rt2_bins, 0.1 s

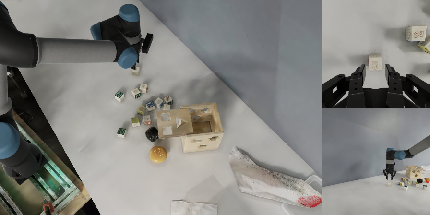R 623 -31 76, 0 0 -100, -89 -46 0, 35. Camera 56 -717 1089, 39 36 -85, 68 -73 0

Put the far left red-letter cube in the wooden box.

0 128 128 123 128 128 130 136
